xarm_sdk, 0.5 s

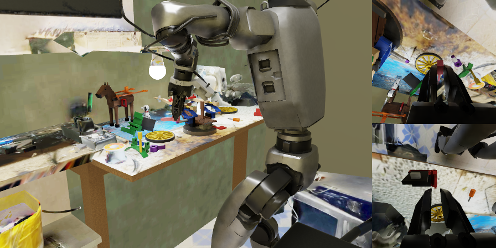R 168 -255 64, 0 4 -100, -19 98 4, 14. L 190 173 84, 14 8 -99, -50 86 -1, 9. Camera -363 749 302, 64 -71 -29, -74 -67 0
right.set_servo_cartesian([168.4, -255.2, 64.5, 177.6, 0.7, -169.3])
right.set_gripper_position(141)
left.set_servo_cartesian([190.1, 172.7, 83.7, -179.6, 9.3, -149.8])
left.set_gripper_position(98)

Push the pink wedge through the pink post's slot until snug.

right.set_servo_cartesian([168.4, -255.0, 64.4, 177.6, 0.7, -169.2])
right.set_gripper_position(156)
left.set_servo_cartesian([198.4, 153.0, 112.0, -178.6, 8.5, -154.4])
left.set_gripper_position(0)
